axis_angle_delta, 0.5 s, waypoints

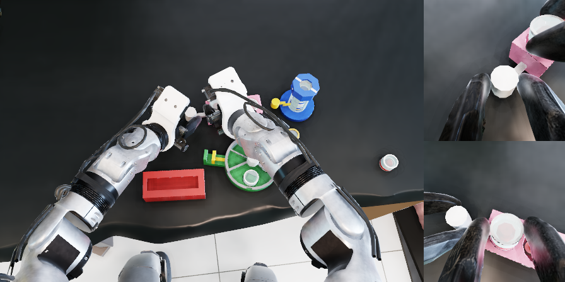R 412 13 56, 61 42 -67, 55 -84 -3, 27. L 395 66 32, 69 -42 -60, -52 -85 0, 22. Camera 91 -8 723, 35 3 -94, 9 -100 0

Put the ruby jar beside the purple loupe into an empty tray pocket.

right position: -0.1 0.0 -0.1; rotation: 0.53 -0.84 0.07 9.7; gripper: 0.0
left position: 0.0 0.0 0.0; rotation: -0.53 -0.85 0.01 0.7; gripper: 0.0
